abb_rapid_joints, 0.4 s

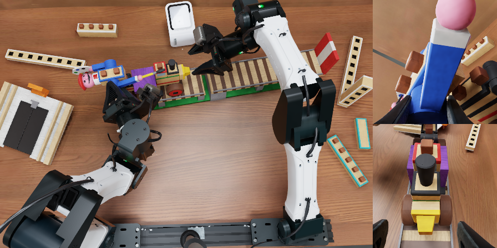R joints 12 137 126 -77 -60 -86, 432 -7 179, -14 85 -50, 99 15 -1, 56. L joints -29 88 21 63 -53 58, 357 195 196, 92 39 -5, 15 -48 -87, 29. Camera 22 33 910, 31 -2 -95, -3 -100 1
T_ROB_R: MoveAbsJ [12.2,136.6,125.5,-77.4,-60.1,-86.4], vmax, fine, tool0;
T_ROB_R: g_MoveTo 55.6;
T_ROB_L: MoveAbsJ [-29.4,87.7,20.7,62.7,-53.4,57.8], vmax, fine, tool0;
T_ROB_L: g_MoveTo 28.8;

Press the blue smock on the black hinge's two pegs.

T_ROB_R: MoveAbsJ [15.0,135.2,120.2,-69.2,-59.7,-81.3], vmax, fine, tool0;
T_ROB_R: g_MoveTo 56.0;
T_ROB_L: MoveAbsJ [-29.4,87.8,20.7,62.7,-53.4,57.8], vmax, fine, tool0;
T_ROB_L: g_MoveTo 0.0;
